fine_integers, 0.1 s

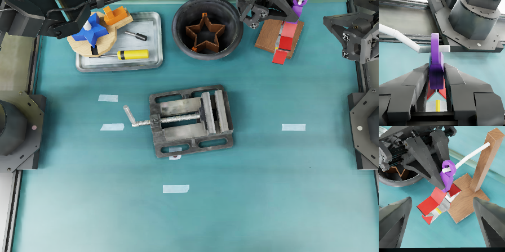R 147 -247 271, 67 45 -59, 55 -84 0, 60. L 216 -203 169, -34 -90 -28, -92 25 31, 14. Camera -139 0 674, 23 2 -97, 0 -100 -2
14749,-24666,27059,-24821,-7392,-12549,5992,21590,-20344,16878,13163,-13694,6063,1371

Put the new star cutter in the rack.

14749,-24668,27062,-24819,-7369,-12550,6028,21607,-20412,16942,13127,-13729,6074,0
